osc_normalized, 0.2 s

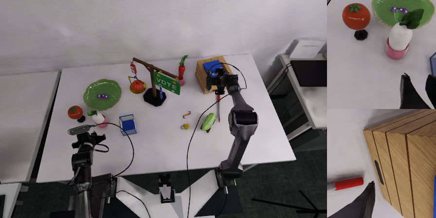R 518 -352 126, 57 -4 -82, 82 -5 58, 99. L 208 342 204, 73 17 -66, 22 -98 -2, 23. Camera -148 1 1034, 49 -1 -87, -7 -100 -3

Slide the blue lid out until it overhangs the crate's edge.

[-0.011, 0.002, 0.002, 0.000, 0.000, 0.000, -1.00, 0.000, 0.000, 0.000, 0.000, 0.000, 0.000, 0.52]
